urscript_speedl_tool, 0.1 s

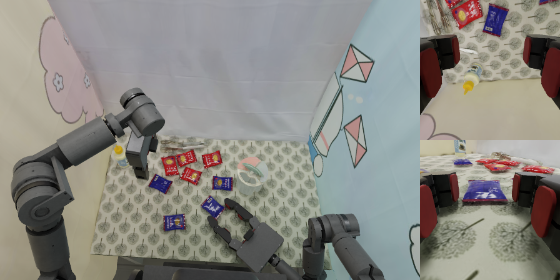R 48 1234 329, -70 16 69, 70 -1 71, 92. L -240 994 464, -12 99 8, -19 6 -98, 106. Camera 1261, 0 87 49, 100 0 0

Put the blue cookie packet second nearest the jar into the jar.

speedl(in_tool([-0.013, -0.001, 0.002, 0.00, -0.02, 0.02]), a=5) # right
rq_move(41) # right
speedl(in_tool([0.000, 0.000, 0.000, 0.00, 0.00, 0.00]), a=5) # left
rq_move(0) # left
